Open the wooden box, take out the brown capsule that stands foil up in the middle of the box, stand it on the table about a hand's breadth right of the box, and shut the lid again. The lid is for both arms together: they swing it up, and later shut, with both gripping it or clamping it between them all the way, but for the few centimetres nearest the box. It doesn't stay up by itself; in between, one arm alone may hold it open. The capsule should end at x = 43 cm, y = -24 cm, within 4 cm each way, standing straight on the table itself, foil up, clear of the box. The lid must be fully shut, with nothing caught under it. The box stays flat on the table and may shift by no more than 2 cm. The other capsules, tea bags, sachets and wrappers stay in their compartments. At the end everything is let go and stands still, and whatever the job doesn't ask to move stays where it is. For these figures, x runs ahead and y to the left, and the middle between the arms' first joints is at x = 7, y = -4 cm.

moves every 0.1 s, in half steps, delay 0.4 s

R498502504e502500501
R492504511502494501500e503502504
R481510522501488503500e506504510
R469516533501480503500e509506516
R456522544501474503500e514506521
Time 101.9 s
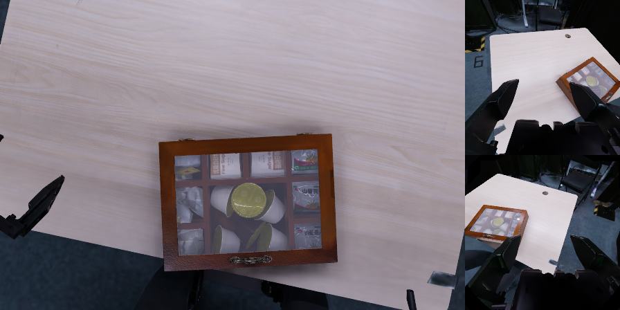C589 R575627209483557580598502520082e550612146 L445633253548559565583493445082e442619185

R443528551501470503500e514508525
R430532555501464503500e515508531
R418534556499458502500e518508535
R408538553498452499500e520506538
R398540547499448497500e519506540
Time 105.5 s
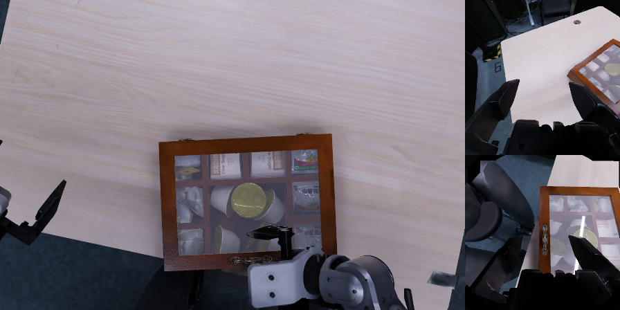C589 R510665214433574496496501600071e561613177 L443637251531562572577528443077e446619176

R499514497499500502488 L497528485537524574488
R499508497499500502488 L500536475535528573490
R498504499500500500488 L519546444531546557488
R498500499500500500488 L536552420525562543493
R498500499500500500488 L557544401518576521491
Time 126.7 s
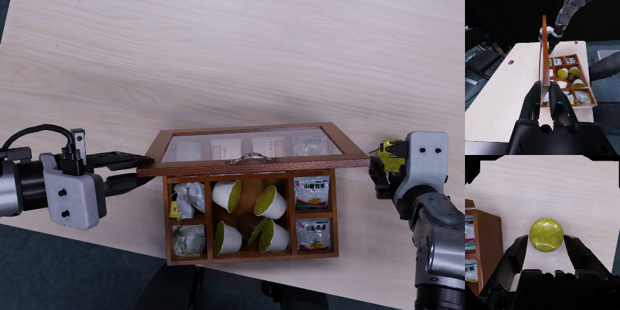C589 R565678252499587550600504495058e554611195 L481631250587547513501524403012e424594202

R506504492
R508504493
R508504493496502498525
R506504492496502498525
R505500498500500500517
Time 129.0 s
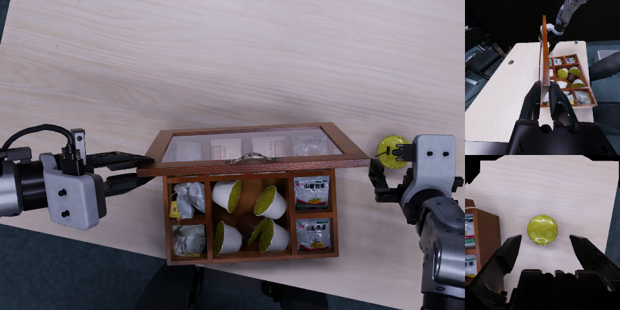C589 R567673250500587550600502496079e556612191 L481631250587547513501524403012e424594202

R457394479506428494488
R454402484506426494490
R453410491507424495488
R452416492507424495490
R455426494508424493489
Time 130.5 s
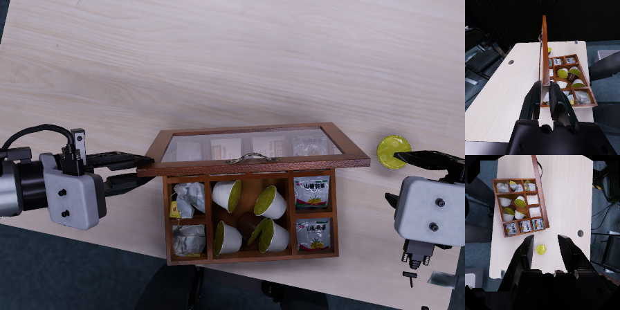C589 R543621248451584523507478597036e576587191 L481631250587547513501524403012e424594202

R489526512e495500509
R496510507501504503495
R494500506502502505495
R496492507
R499492506
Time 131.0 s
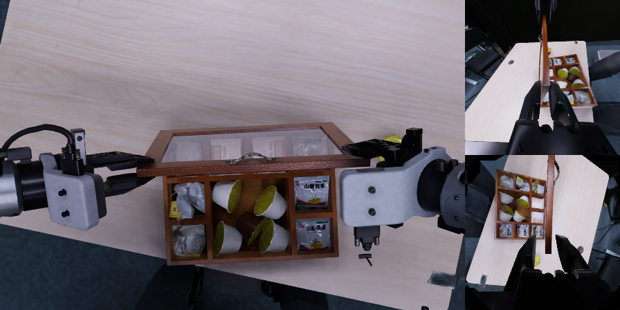C589 R536631250452586518494477597030e571591197 L481631250587547513501524403012e424594202

R496492507
R496492507
R499492506501504503494
R500494504501502503494
R499498502499502502488
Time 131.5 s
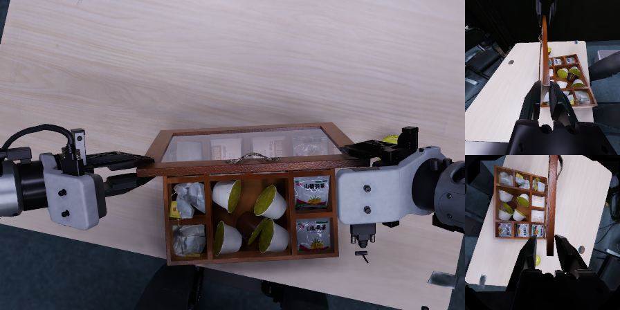C589 R536632250451586517494477597028e571590197 L481631250587547513501524403012e424594202

R499498502500500500488
R498500499500500500489
R500500500500500500491
R500500500500500500492
R501500498500498500494
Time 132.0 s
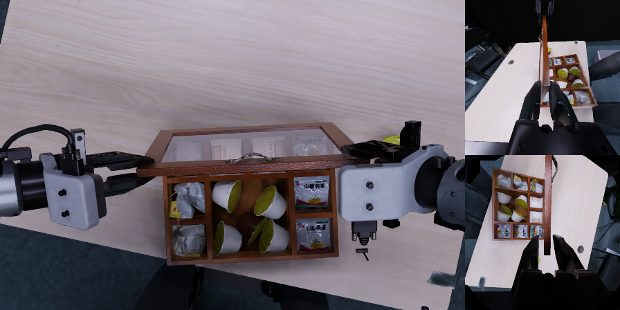C589 R536631251450585518496476597016e571590198 L481631250587547513501524403012e424594202

R501500498500500500495
R500500500500500500495
R500500500500500500504
hold
hold
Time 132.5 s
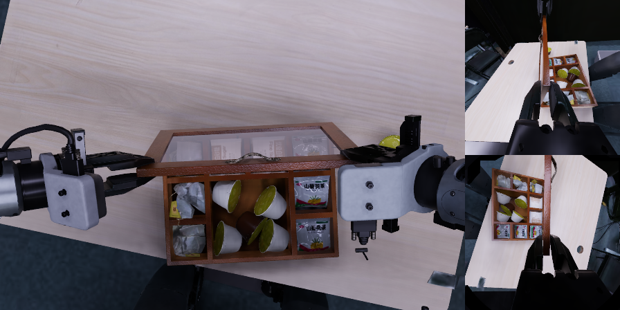C589 R536631251450585519496476597010e571590198 L481631250587547513501524403012e424594202

hold
R500502496503500499500 L497502496502500501500
R501502489504500500500 L498502492506500501500
R502504476513498500500 L500504479514500503500
R501506464521498500500 L499506468523502503500
R501512451530496500500 L500512453534504505500
R502516442535496498500 L500516445542506507500
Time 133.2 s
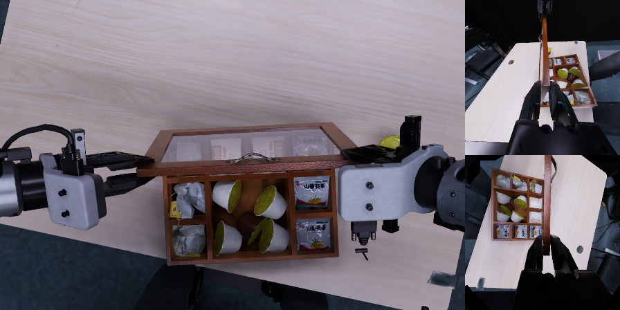C589 R536631251450584520496475597010e572590195 L481632249588546513502524403012e424594201

R502524437542496498500 L502524442548508508500
R503530436545496497500 L503530440553508508500
R504538438545496497500 L502538442553508508500
R503544440546496495500 L501544444554506509500
R503552443546494495500 L501550444552508510500e524546434
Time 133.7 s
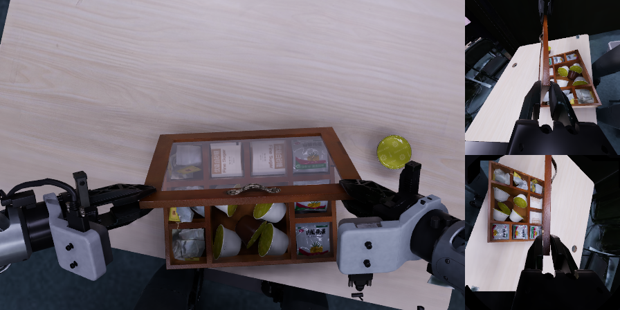C589 R536634242448578535496457590010e577591183 L482634240587545522501542409012e422593194

R503558443546494495500 L501556444552508510500
R502566445544494494500 L500564445551510511500
R501572444544494494500 L499568447550510513500
R502578446542494493500 L498574449547510514500
R501584448540494494500 L498578453544510515500
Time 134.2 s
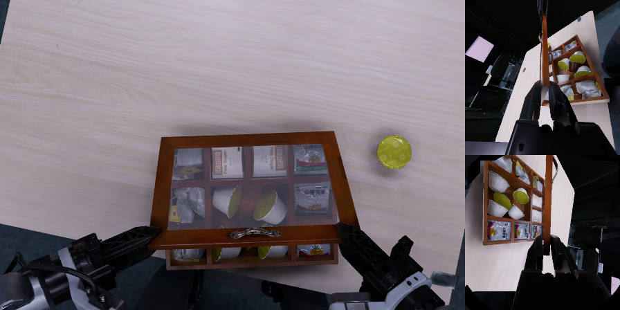C589 R537643229449562560497429570010e578592165 L482642229585537537499572431011e425599181

R500582454535494494500 L497576460541508513500
R500580457529494493500 L497574462535508512500
R500570462523494492500 L498564470527508510500
R500562466515494492500 L497556471519506510500
R499548468508494493500 L497542476511506508500
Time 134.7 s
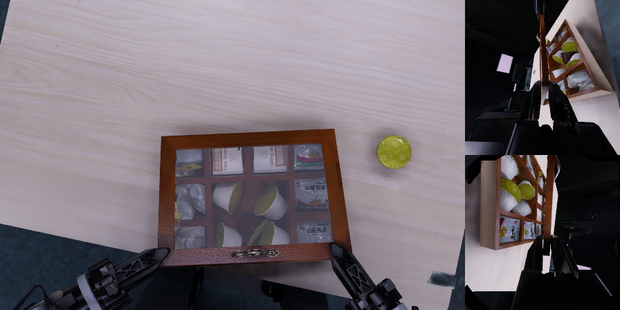C589 R537657222450534579496407537011e570602160 L483656221584524549493594466011e434610174

R500538470504494493500 L498532478505504507500
R499528472497496494504 L499522481497506505500
R500522475494496494500 L499516481494504506500e494496506
R499518477494496494500 L499514481493504505500
R500518475494496494500 L498512483492504502500
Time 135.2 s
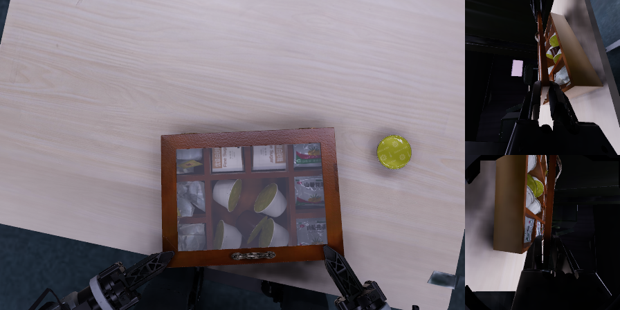C589 R537665221450521584495402521012e563612163 L483664219583517553490598484012e439615176

R499516477494496494514 L498512483492502502514
R498514478494496494510 L498510483490504502511
R498506483496498498506 L501500489495502497507
R492502489 L506494497
R492500494 L505494498
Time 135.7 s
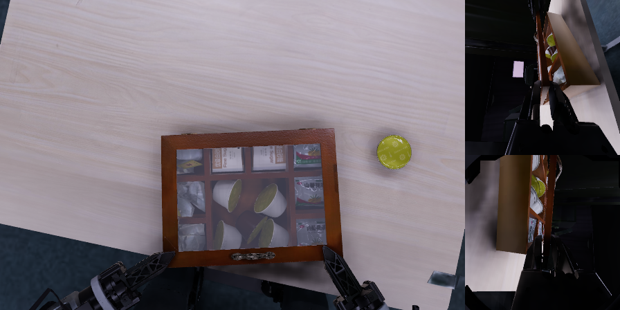C589 R537667219450523583492403522015e562613164 L483667218583520552485598485016e439615177

R492498498 L504496500
R494498499 L504496502
R496498500 L501496503
L501496503
L501498503
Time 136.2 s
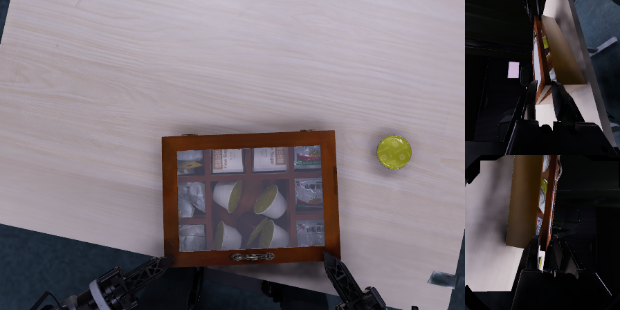C589 R538668217450525583490403523021e562612164 L482668216584522550485597482022e439615177

L501498503
hold
R506502489502500501500 L488502496
R511504479 L479504489504500500500
R520506467503500499500 L467506480
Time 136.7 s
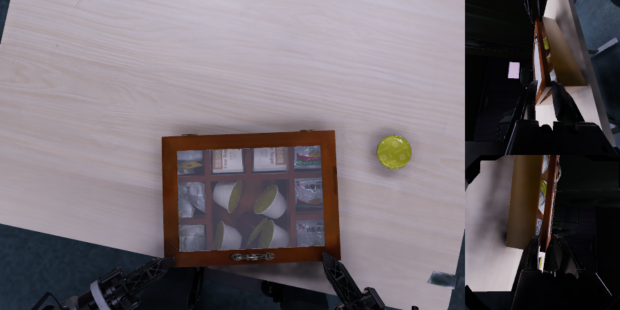C589 R538668217449525583491403523021e562612163 L482667216584521550486597482022e439615177

R527508462 L461508475504502505500
R532504458 L459504471
R532502453 L453500468498502504500
R539482466497500496509 L454480475496504503508e466468500
R543464484497500496509 L454462484496504503508e454454496
R544450499498500499540 L460448494498500499540
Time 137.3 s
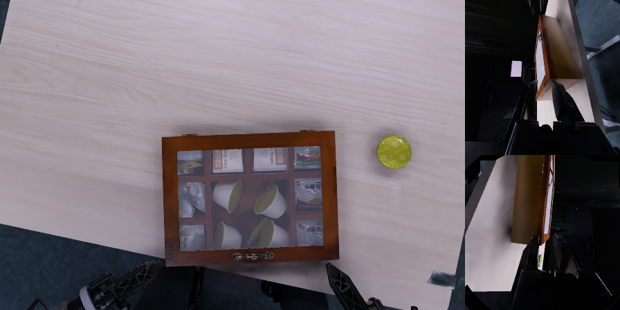C589 R540668212448521583492402519021e563611162 L477667214583519552487598485022e437614177

R539448507499504502540 L469448499501498498540
R527468505500504500540 L480466503500500500540
R516486504498504499524 L490484506502500501521
R508500502498504499512 L496496503500500500509
R511502501 L496502500
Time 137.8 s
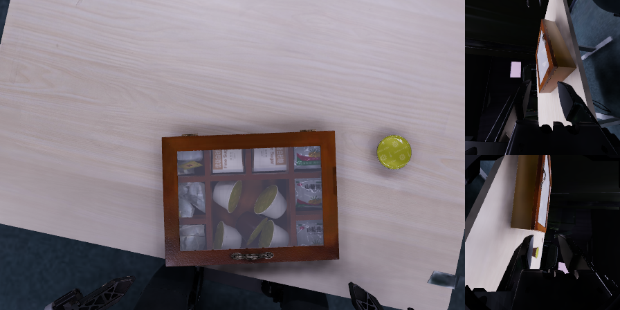C589 R548660208447522582491403520057e568606158 L467660210584520550486598484061e431608176

R512504499 L496502500
R512504499 L494502499
R510504498 L496502500
R507504499
R505502498
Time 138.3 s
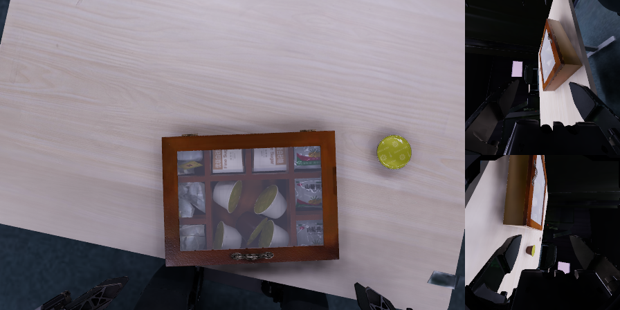C589 R549658208447521582492402520079e570603158 L467658210584520551487598484082e429605175

hold
hold
hold
hold
hold
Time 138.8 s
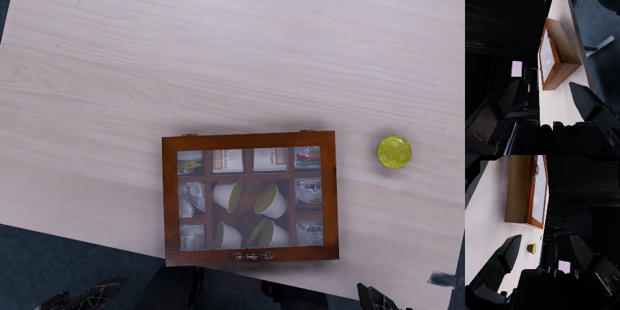C589 R550658208448522583491403521079e570603157 L466658210584520551486598484082e429605175

hold
hold
hold
hold
hold
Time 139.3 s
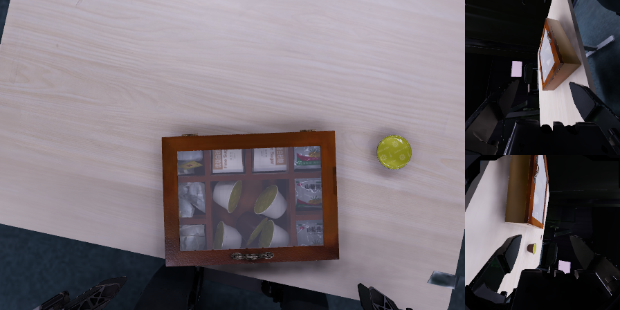C589 R550658208448523583491403521079e570602157 L466658210584520551486598484082e429605175

hold
hold
hold
hold
hold
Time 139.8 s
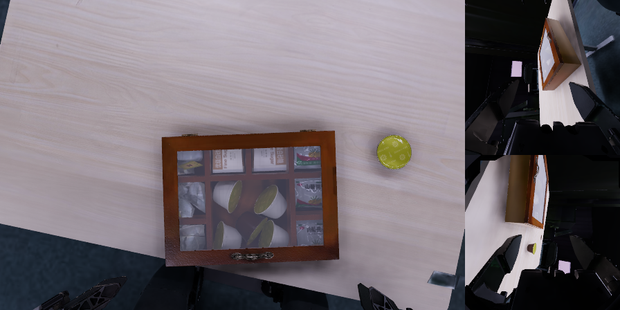C589 R550658208448523583491403521079e570602157 L466658210584520551486598484082e429605175

done
